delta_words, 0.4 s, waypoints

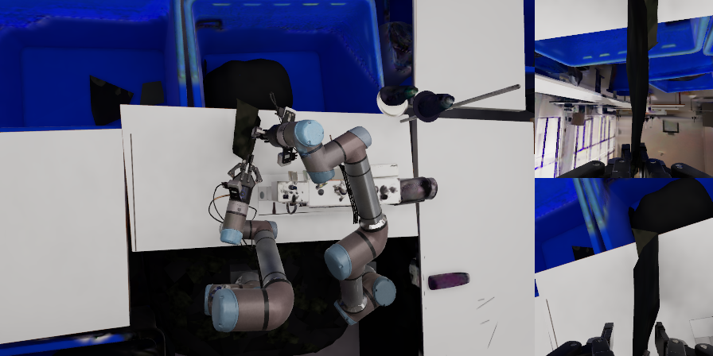R 266 1269 180, -27 96 7, 93 28 -24, 45. L 239 1348 115, 25 14 96, -97 0 25, 10. Camera 1648, 22 97 3, 97 -22 0

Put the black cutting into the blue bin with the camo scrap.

R right 129 up 44 near 47 tipaway 3 cw 20 tipleft 5 close 1 L left 125 up 54 away 74 tipaway 4 ccw 1 tipright 1 close 10
